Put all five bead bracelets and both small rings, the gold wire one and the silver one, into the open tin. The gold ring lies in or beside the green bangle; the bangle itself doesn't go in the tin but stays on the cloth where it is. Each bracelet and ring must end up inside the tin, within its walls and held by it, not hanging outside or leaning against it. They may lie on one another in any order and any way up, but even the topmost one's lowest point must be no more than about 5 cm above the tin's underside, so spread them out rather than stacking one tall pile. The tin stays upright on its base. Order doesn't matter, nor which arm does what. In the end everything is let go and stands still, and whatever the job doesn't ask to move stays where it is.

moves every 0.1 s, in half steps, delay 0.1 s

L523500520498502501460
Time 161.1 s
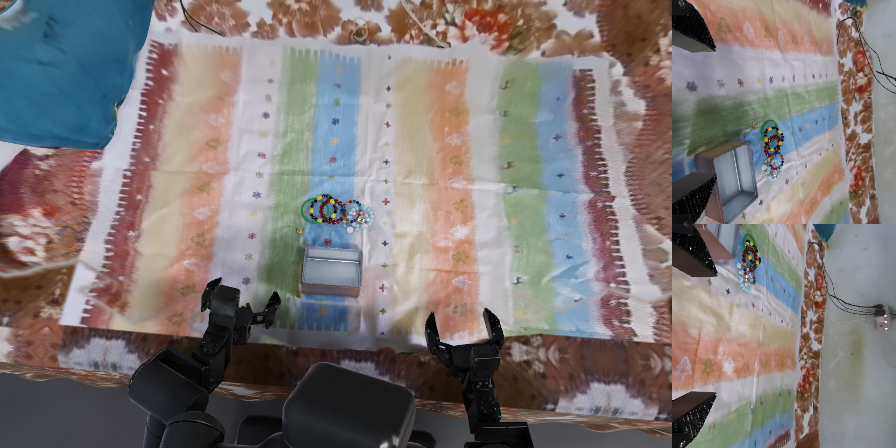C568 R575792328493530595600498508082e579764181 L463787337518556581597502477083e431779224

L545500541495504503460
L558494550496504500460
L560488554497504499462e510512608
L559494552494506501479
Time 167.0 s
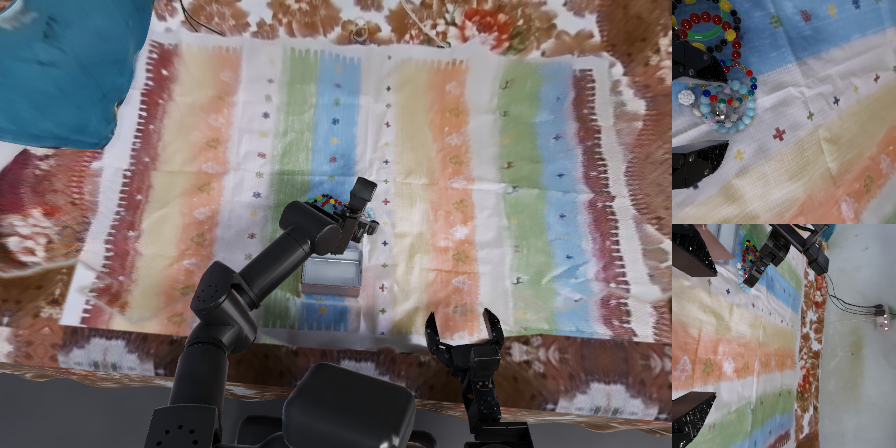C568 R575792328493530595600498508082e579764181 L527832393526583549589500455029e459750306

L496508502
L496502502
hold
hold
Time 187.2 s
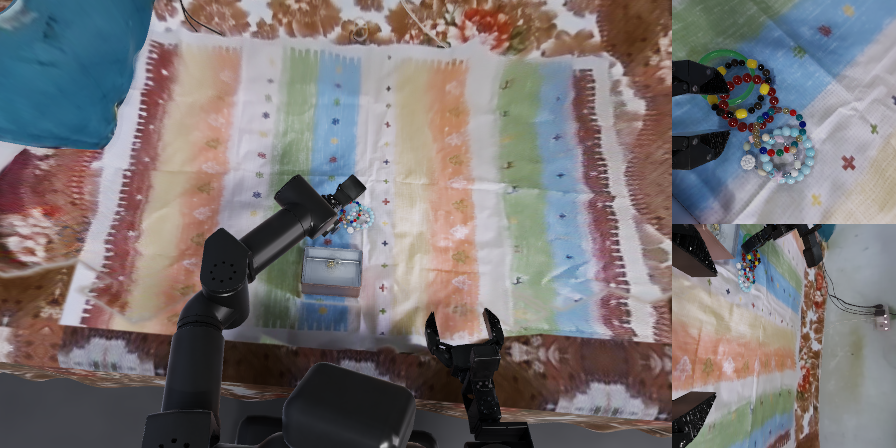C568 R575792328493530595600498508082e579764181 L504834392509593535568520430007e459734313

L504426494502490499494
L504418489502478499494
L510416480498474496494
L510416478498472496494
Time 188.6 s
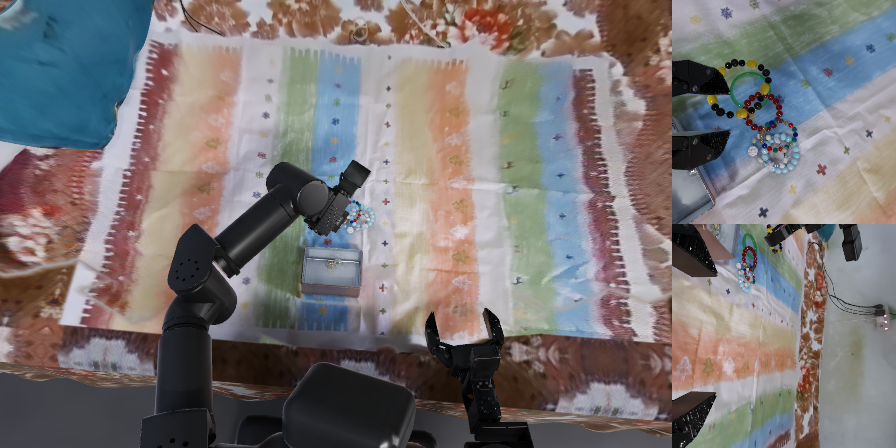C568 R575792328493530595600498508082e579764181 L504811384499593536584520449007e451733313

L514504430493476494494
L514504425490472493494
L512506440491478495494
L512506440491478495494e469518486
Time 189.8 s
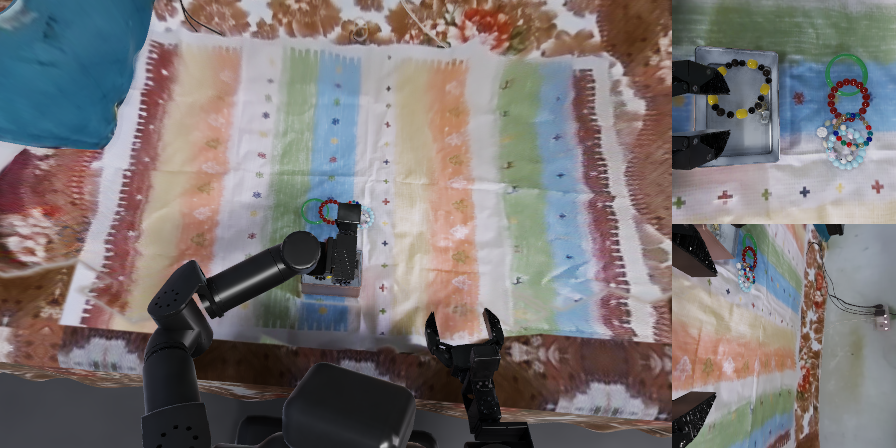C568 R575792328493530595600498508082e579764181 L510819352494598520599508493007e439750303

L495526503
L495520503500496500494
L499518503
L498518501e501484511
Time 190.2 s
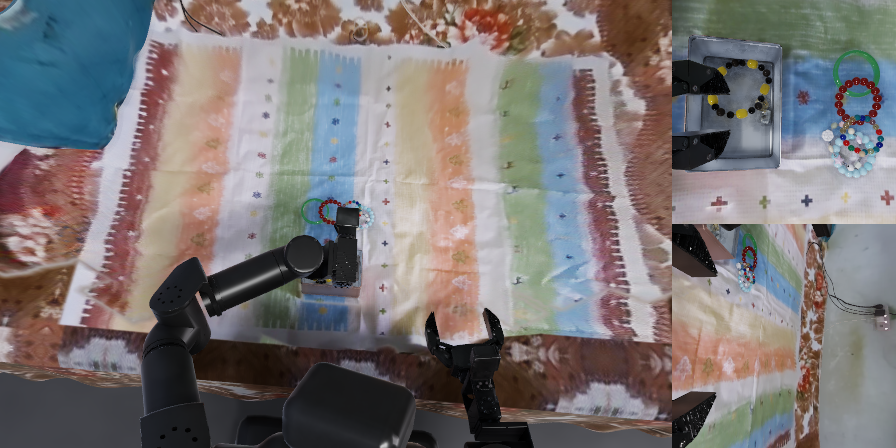C568 R575792328493530595600498508082e579764181 L509824352494598519600507495007e439748305

L498518501498498501494e500478513
L495512504501496502494
L495514504
L500510500
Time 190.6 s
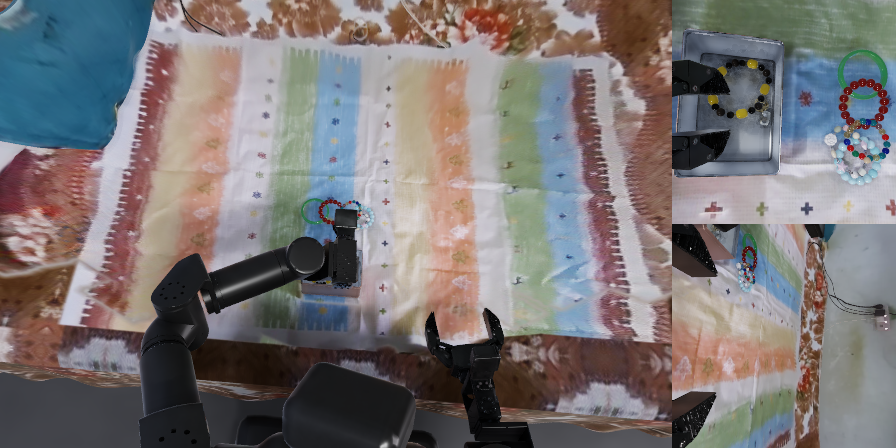C568 R575792328493530595600498508082e579764181 L509828352493598519600507498007e439746306

L499506498e502486508
Le502484510
L497498503
L497498503
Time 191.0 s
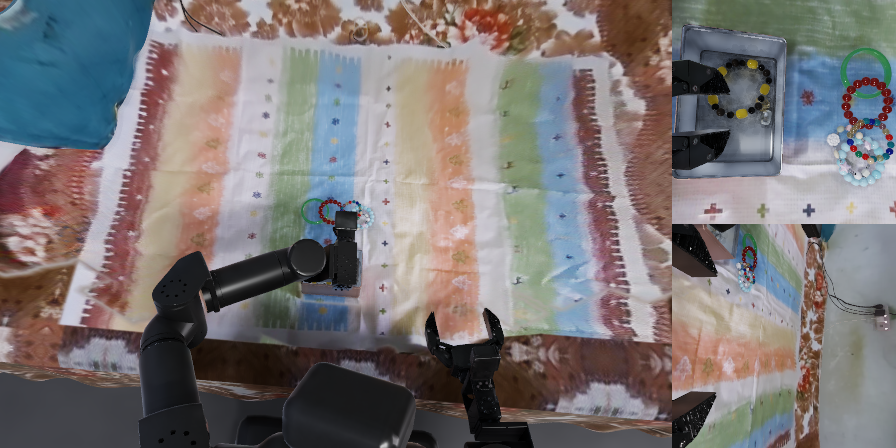C568 R575792328493530595600498508082e579764181 L509829351493598519600507498007e439745306

hold
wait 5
L500500500498500501514
L500500500498500501511
L501500502500500500508
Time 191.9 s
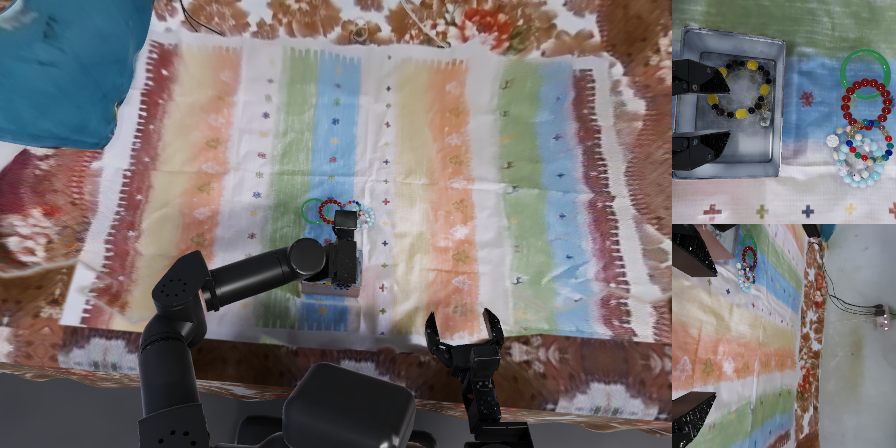C568 R575792328493530595600498508082e579764181 L509828352493598518600507498011e439745307

hold
hold
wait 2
L502466519
L505432540
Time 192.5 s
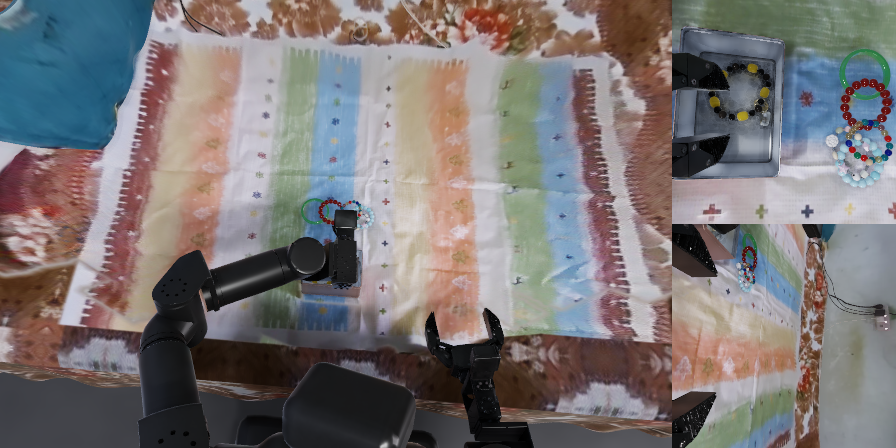C568 R575792328493530595600498508082e579764181 L509828352493598518600508498016e439744307

L509438566504500498500
L507468574505502497500
L505486573505504496500e532462521
L504492575511508491500e516468515
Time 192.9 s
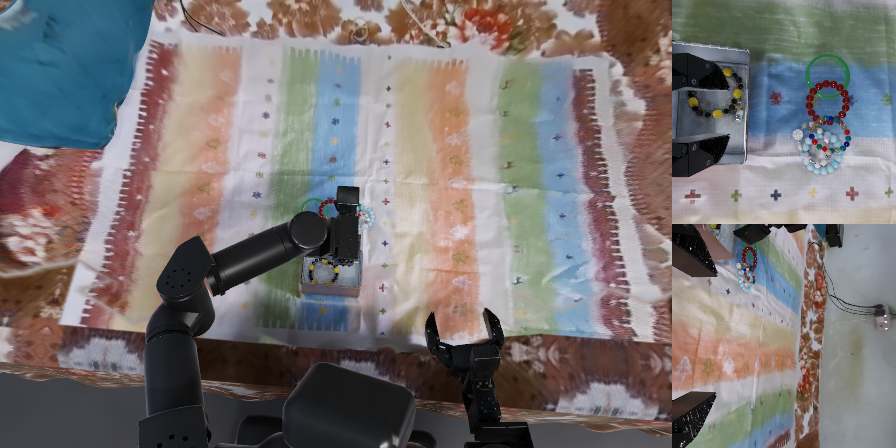C568 R575792328493530595600498508082e579764181 L511819364495598519600506496016e443738311

L500494577516512488500
L498502563515510489500
L498506563516512488500
L501512568519516485500
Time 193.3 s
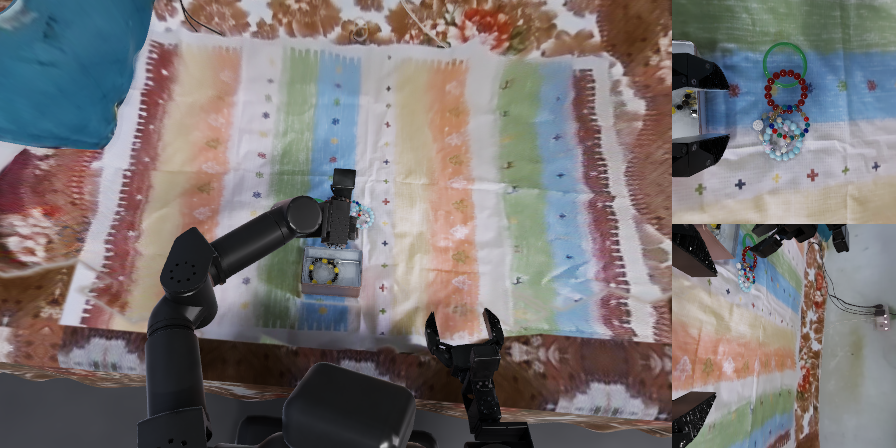C568 R575792328493530595600498508082e579764181 L513819380509595531599495486016e445734313

L494510549513510490500
L492516545513508490500
L503522554516512486500
L494526549513510490500
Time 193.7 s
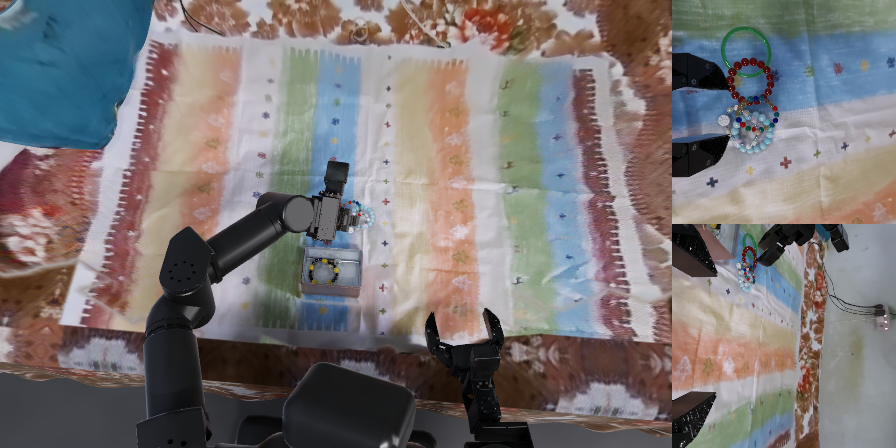C568 R575792328493530595600498508082e579764181 L514821390521590539597487477016e445733313

L496526535508506494500
L500524529506504495500
L500522524505504497500
L498518521
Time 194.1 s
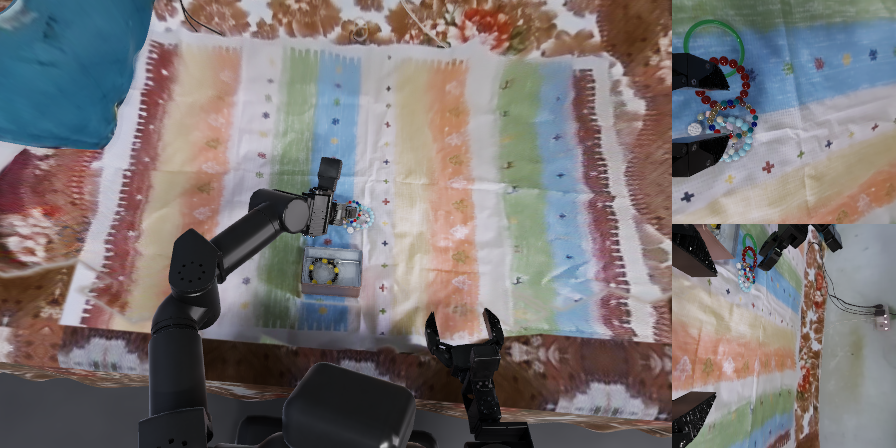C568 R575792328493530595600498508082e579764181 L514825397528586544594484472016e447735313

L500514515502502499500
L500512513503502497500e514512496
L497512512
L502512508
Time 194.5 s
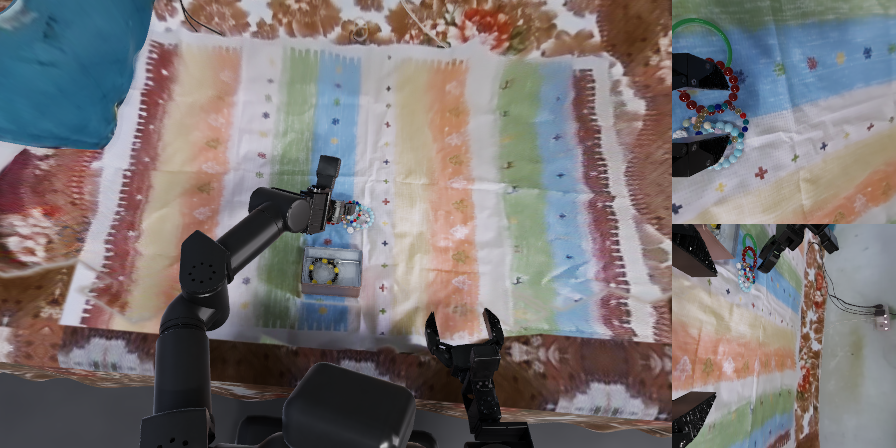C568 R575792328493530595600498508082e579764181 L514828401530584545594483470016e451736312

L504510509501502497500
L500510509
L494508507
hold
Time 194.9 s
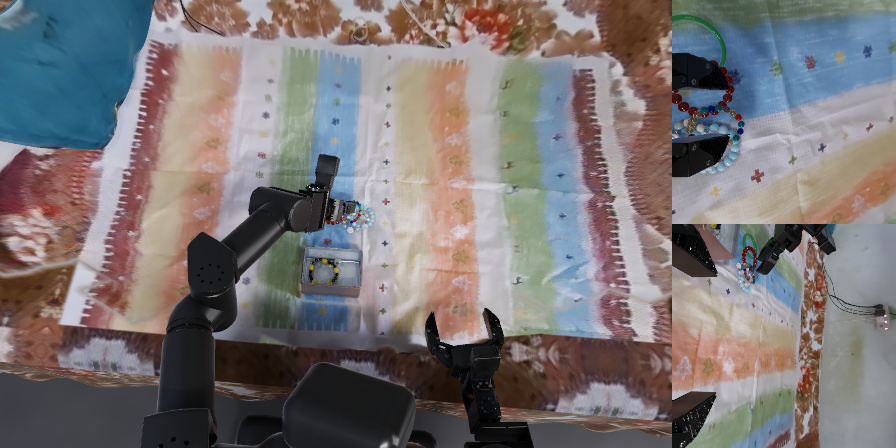C568 R575792328493530595600498508082e579764181 L514829403531584545593482469016e455737312

hold
hold
hold
L501510497
L501518497
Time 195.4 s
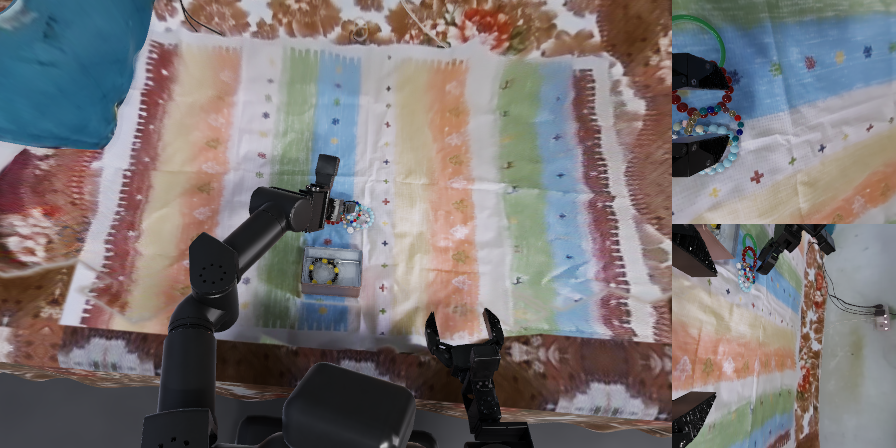C568 R575792328493530595600498508082e579764181 L514830403531584545593482469016e455737312

L501520497
L499514498
L499512498
L500514500
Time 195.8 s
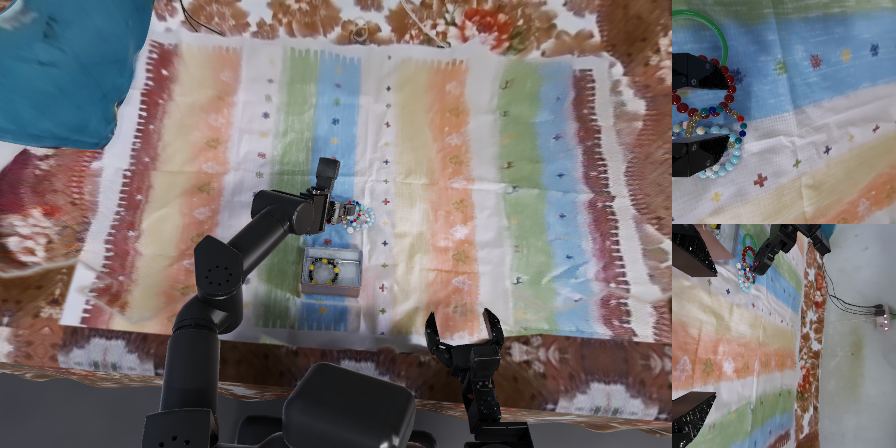C568 R575792328493530595600498508082e579764181 L514833403531584545593482469016e457738312

L502516499
L501514497
L499508498
hold
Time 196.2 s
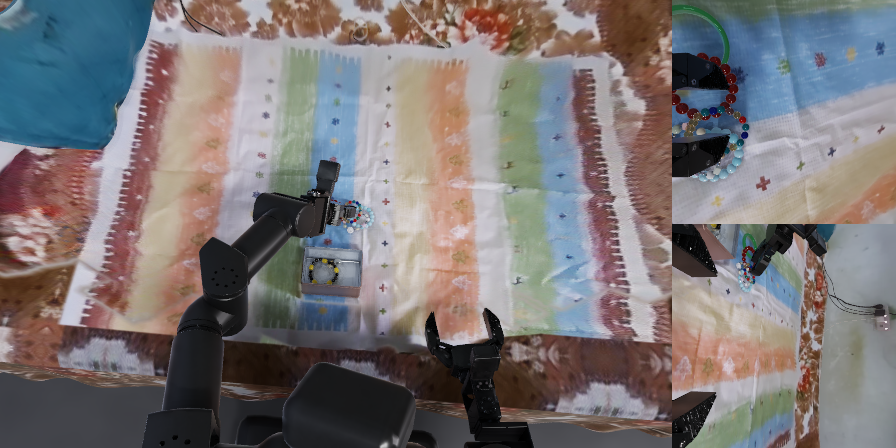C568 R575792328493530595600498508082e579764181 L514835402531584545593482469016e459739311

hold
hold
L500500500502500499484
L500500500500500500484
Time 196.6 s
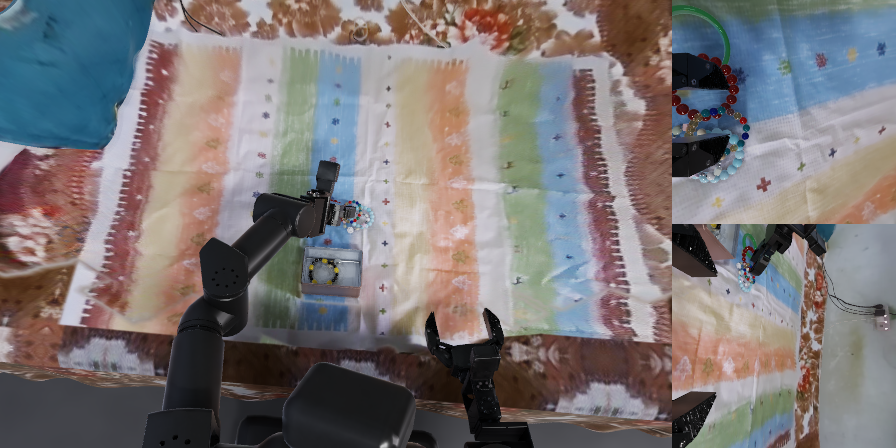C568 R575792328493530595600498508082e579764181 L515835402531583545593482469013e459739311

L497502499500500500489
L500500500500500500495
L500500500500500500495
L498500501500500500495
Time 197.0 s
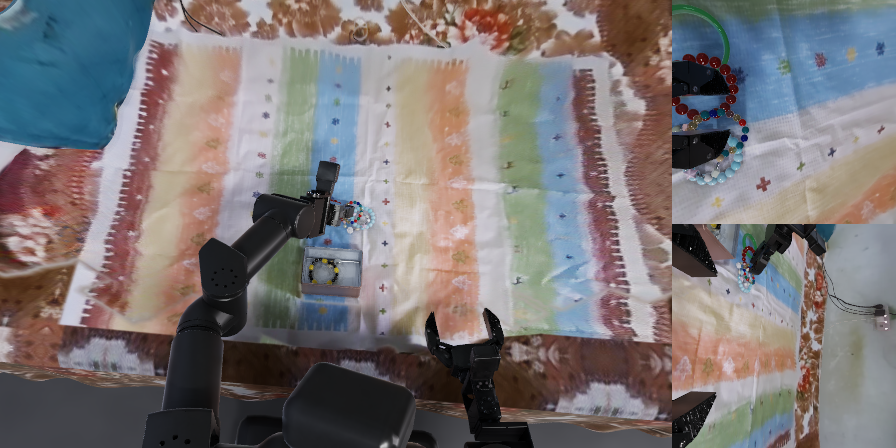C568 R575792328493530595600498508082e579764181 L515835402531583546593482469006e458739311

L492496497
L487490495
L489472496
L497454495
L502434490
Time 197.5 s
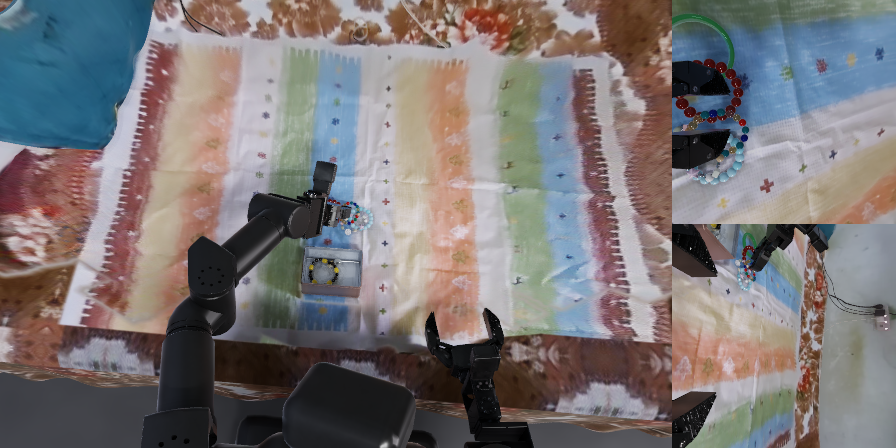C568 R575792328493530595600498508082e579764181 L512833401531584545593483469006e452738311

L501426484
L499420478
L500418471
L501448482
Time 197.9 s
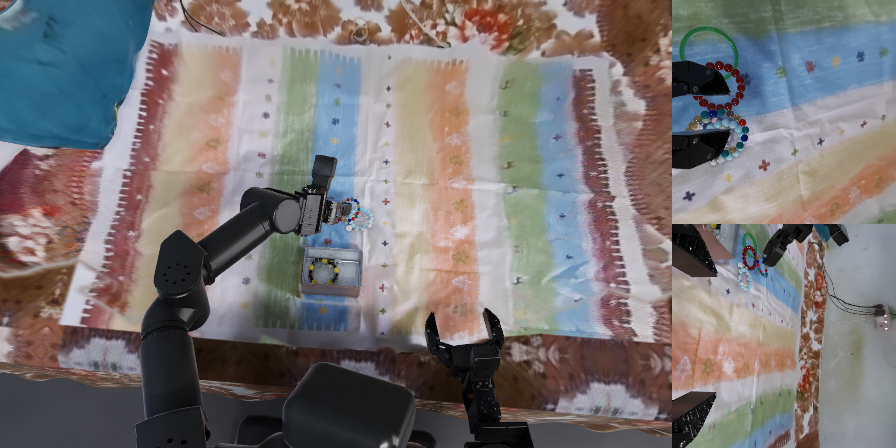C568 R575792328493530595600498508082e579764181 L512819397531584545594483469006e441734312

L503480497e489504496
Le501510497
hold
hold
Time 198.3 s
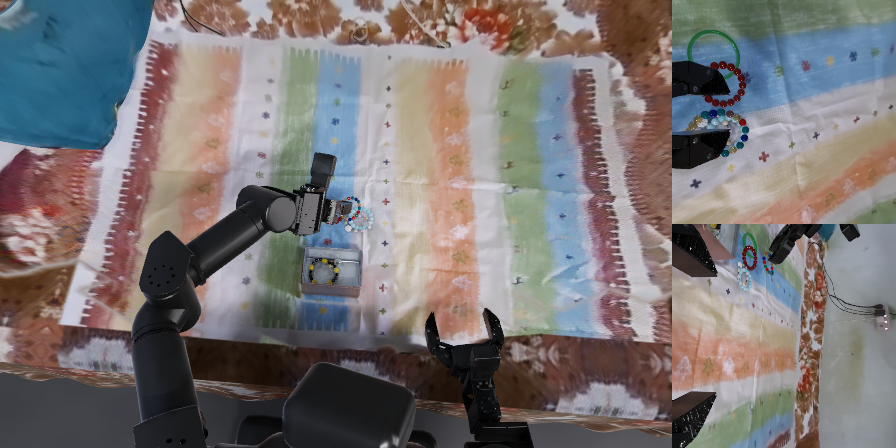C568 R575792328493530595600498508082e579764181 L512814395531583546593482469006e437734311

hold
hold
L497498470499498503495
L497496440498496505495
L501496436
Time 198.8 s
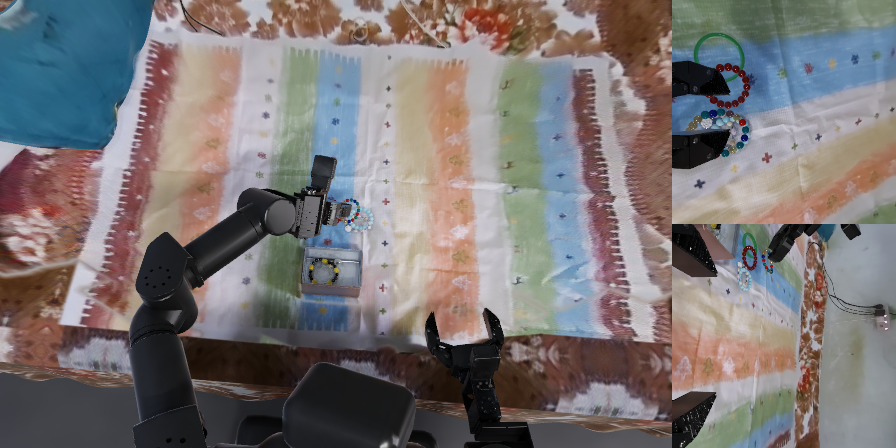C568 R575792328493530595600498508082e579764181 L511814392529584546594484470006e435735310

L501496436499498503495
L498494433499496507495
L502496428498498505495
L500496429498498505495e473528475
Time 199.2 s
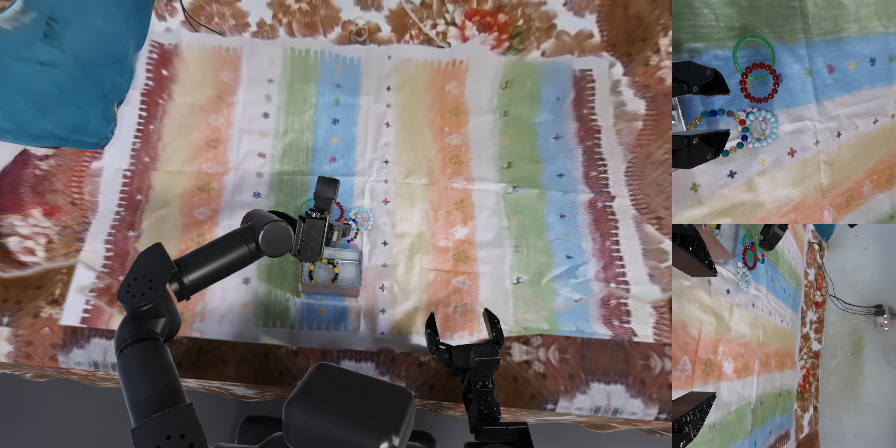C568 R575792328493530595600498508082e579764181 L511813377524586546595488472006e427738305

L495498427498496505495e477532473
L500498429497496503495
L501522440497496503495
L501540449498496505495
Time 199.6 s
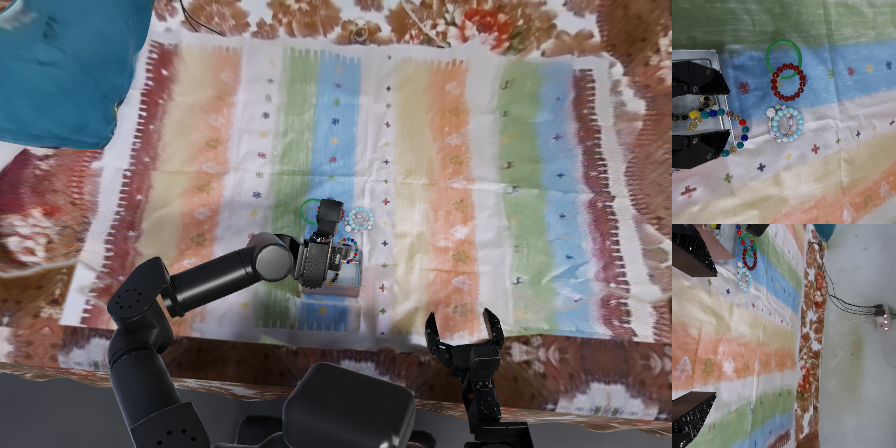C568 R575792328493530595600498508082e579764181 L510813365519587546597492475006e423743302

L496548453498496505495
L500528471
L501526488
L498528501499500503495
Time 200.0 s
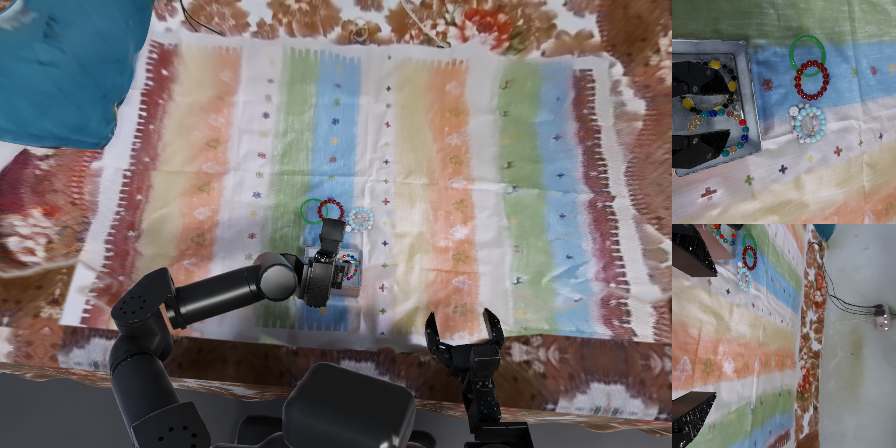C568 R575792328493530595600498508082e579764181 L510820358516588546597494477006e423747299

L498532496
L501526497
L499522498
L499518498e505516491
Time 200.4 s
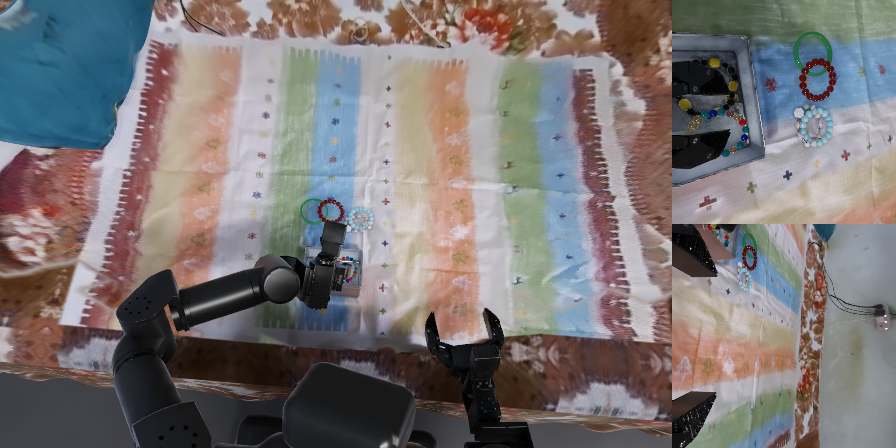C568 R575792328493530595600498508082e579764181 L510825358515588545597495477006e424749299

L501516497e506514493
L501516497
L500514500
L500512500
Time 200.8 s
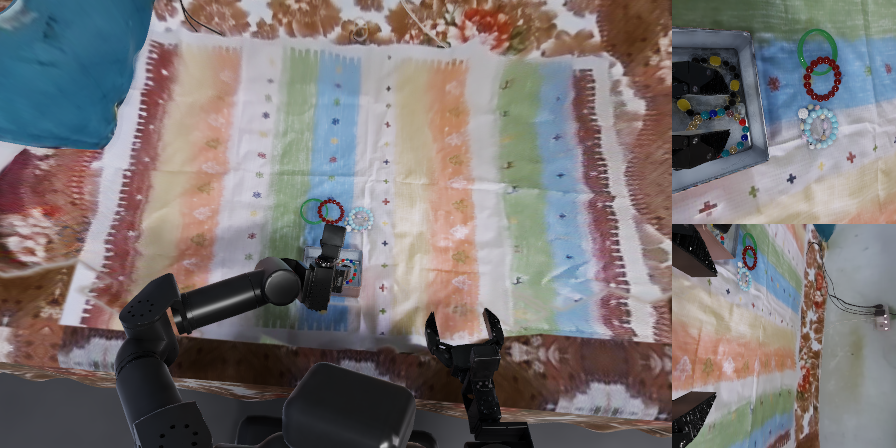C568 R575792328493530595600498508082e579764181 L510829358515588545597495477006e425751298

L501506497
hold
hold
hold
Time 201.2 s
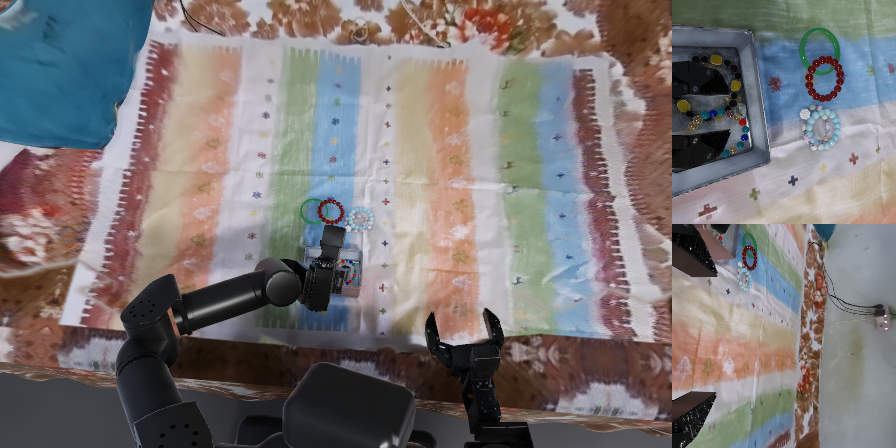C568 R575792328493530595600498508082e579764181 L510830358515588545597495477006e425751297

L500500500501498502515
L500500500501498502515
L504500498500500500512
L500502500500500500506
hold
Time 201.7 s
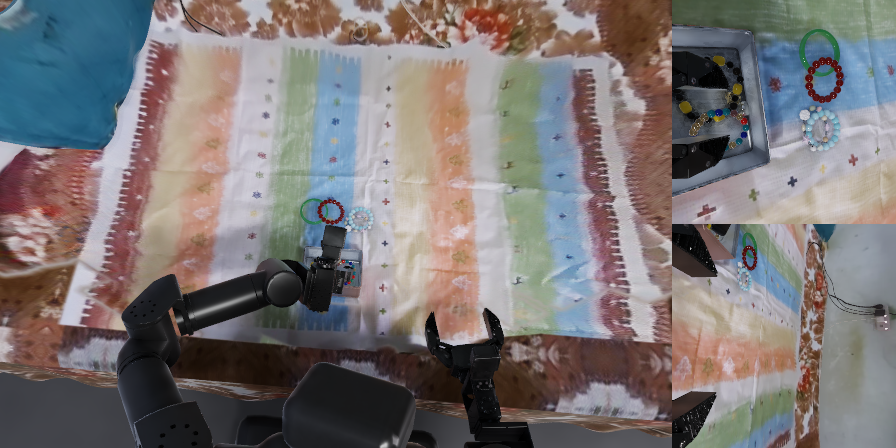C568 R575792328493530595600498508082e579764181 L510830358514588545598496478018e425751298

hold
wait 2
L497464512498496501500
L493426528498490501500
L493426556500488500500
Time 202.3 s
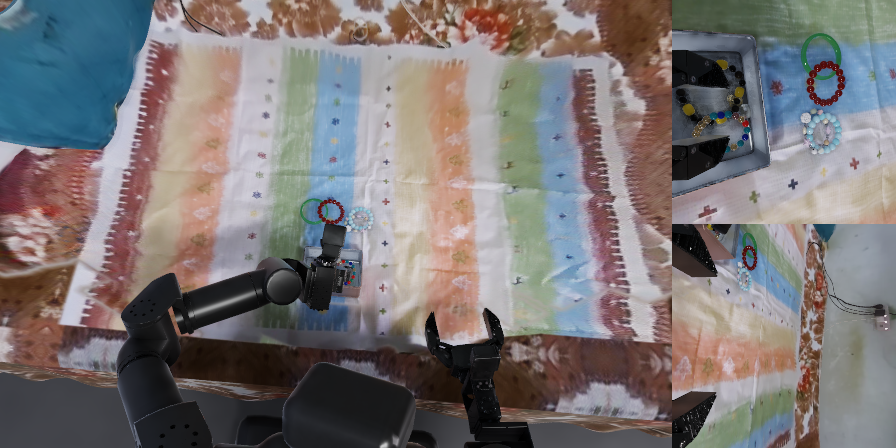C568 R575792328493530595600498508082e579764181 L509826359512589544598497481019e426750298

L487456568500488500500
L481474568499486503500
L482488570499486503500
L482498572499488503500e536496516
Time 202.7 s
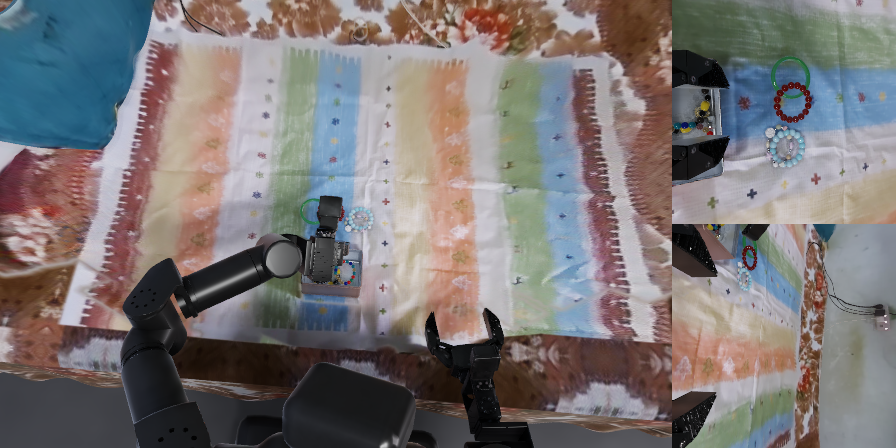C568 R575792328493530595600498508082e579764181 L506818373506589545600498491019e430745303

L481504568499486503500e541496517
L483512567498486501500
L484522565498488501500
L483522559499490503500
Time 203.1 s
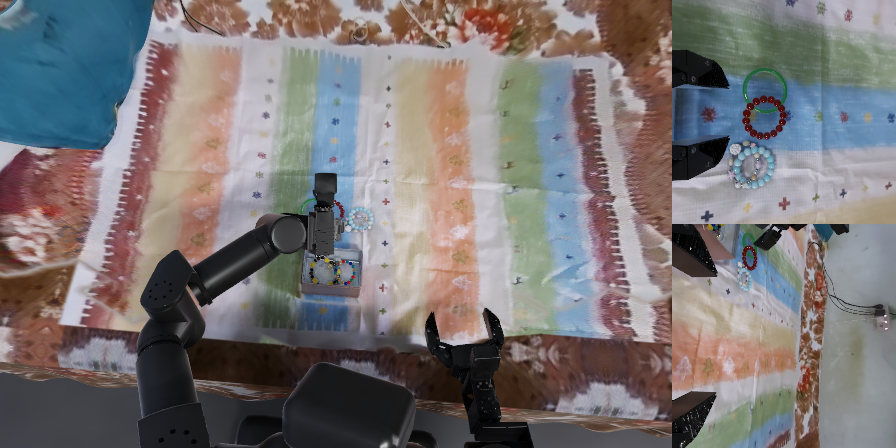C568 R575792328493530595600498508082e579764181 L503821385502590544600498499019e438744307

L488514536499494503500
L491514528
L493518528
L491518524501498502500
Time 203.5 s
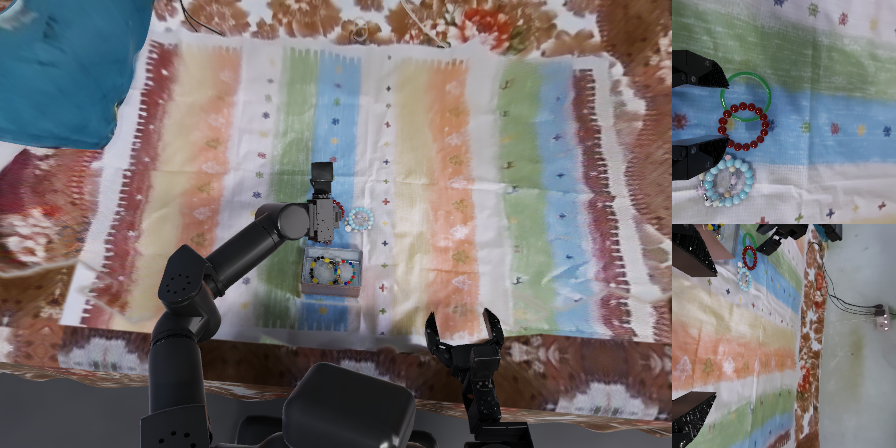C568 R575792328493530595600498508082e579764181 L500825393500590543600499503019e445742309

L494514520
L496510515
L495508513498498501500
L497506512
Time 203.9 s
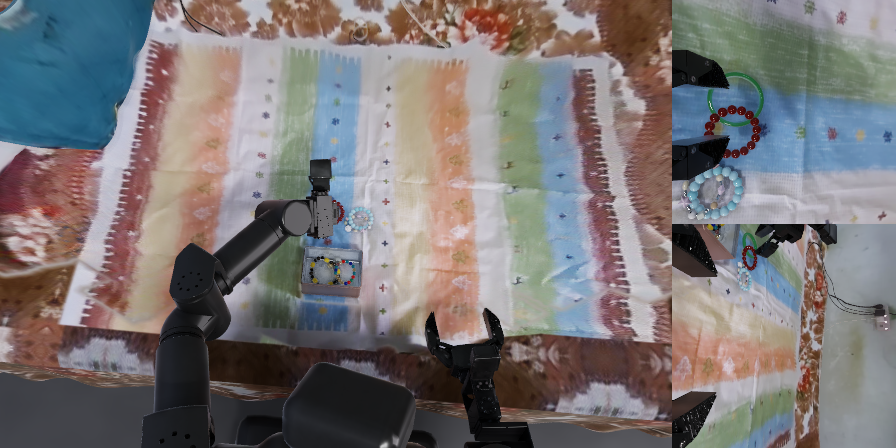C568 R575792328493530595600498508082e579764181 L499829396499590543600500504019e449742310

L497506512
L495506513
L496506511
L499500507
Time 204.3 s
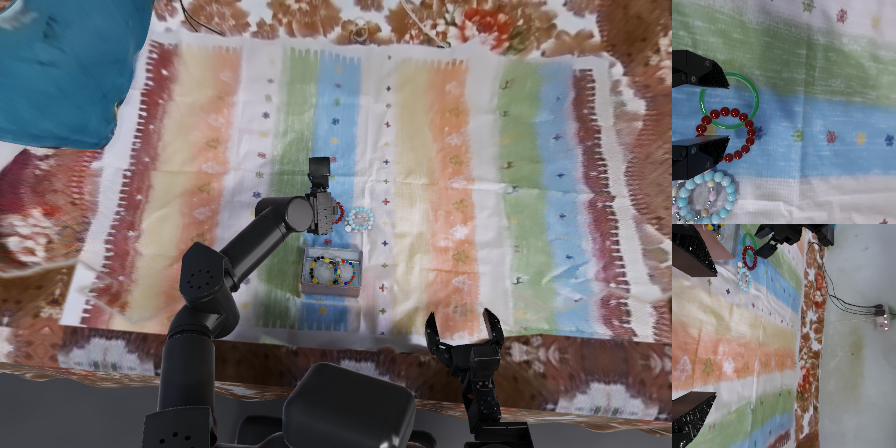C568 R575792328493530595600498508082e579764181 L499831399498590543600500505019e453741310

hold
hold
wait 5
L500508500
L503516501
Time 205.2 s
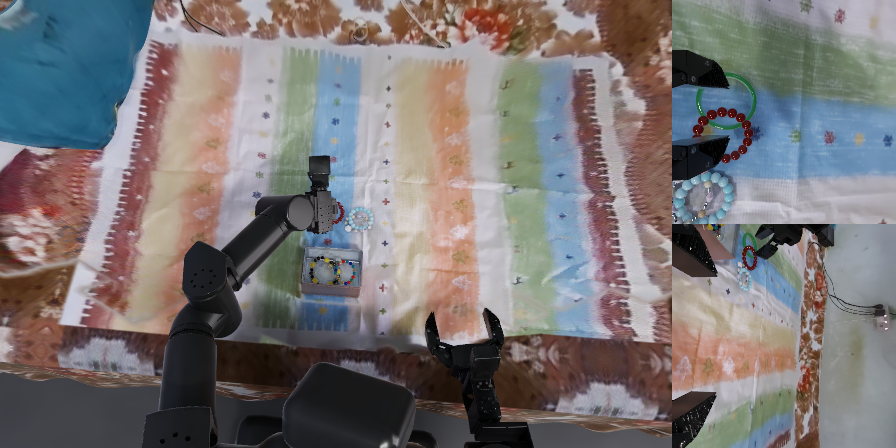C568 R575792328493530595600498508082e579764181 L499831399498590543600500504019e455740311

L503518501
L502514499
L499514498
L499516498
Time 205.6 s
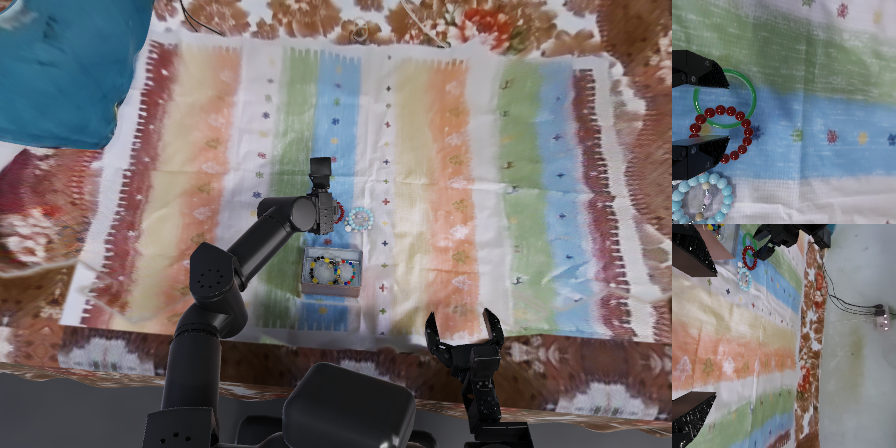C568 R575792328493530595600498508082e579764181 L499833400498590543600500504019e458741310

L499518498
L499514498
L499508498
L499504498
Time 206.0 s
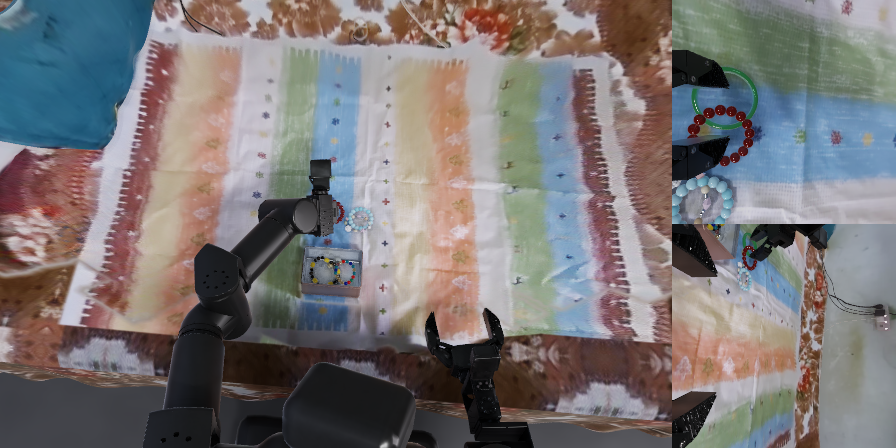C568 R575792328493530595600498508082e579764181 L499835400498590543600500504019e459741310

hold
hold
L499502498500498500480
L499502498500498500480
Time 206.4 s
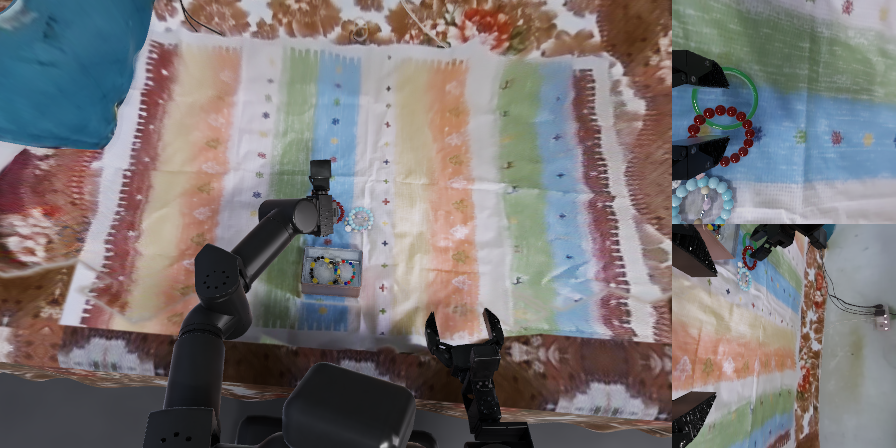C568 R575792328493530595600498508082e579764181 L499836400498590543600500504016e459741310

L500502500500500500487
L500502500500500500491
L500502500500500500491
L499500498500500500491
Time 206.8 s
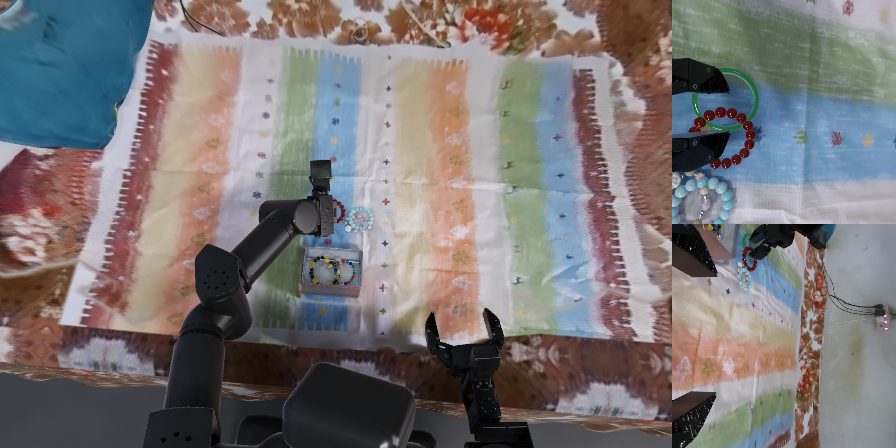C568 R575792328493530595600498508082e579764181 L499836400498590543600500505009e458741310

L500478496
L499456494
L504432489
L507418486
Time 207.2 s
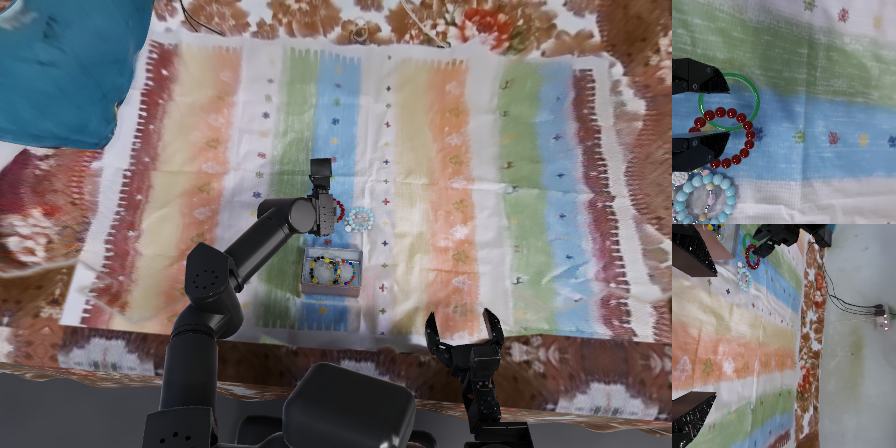C568 R575792328493530595600498508082e579764181 L499830398497590543600501505009e454741310

L510412480
L510412473
L508446483
L505480497
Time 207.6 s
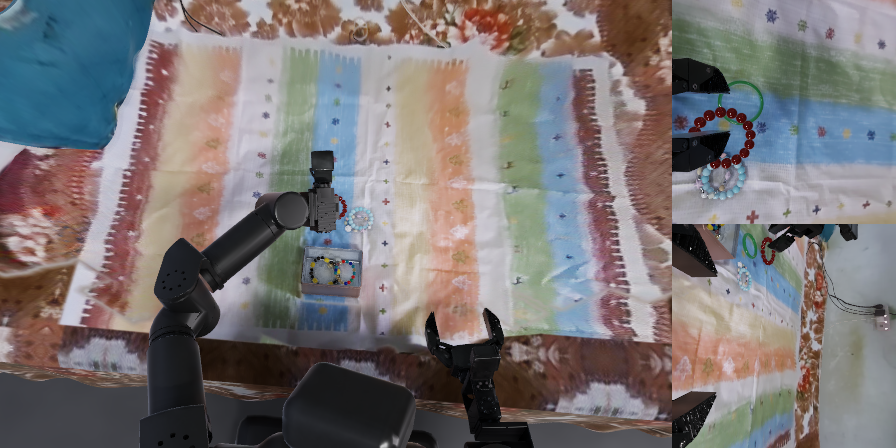C568 R575792328493530595600498508082e579764181 L500814394497590543600501505009e444739310

hold
hold
L504500470
L508500441
L513504437497502497491
